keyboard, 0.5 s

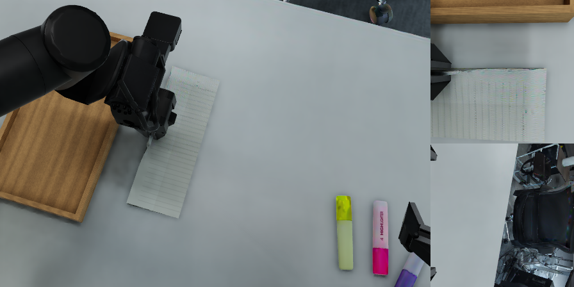R 289 622 123, 1 59 81, 100 2 -2, 107. L -105 810 287, -1 100 0, 96 1 -27, 9. Camera 834, 0 95 31, 100 0 0

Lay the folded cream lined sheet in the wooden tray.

L> f6 l1 z16
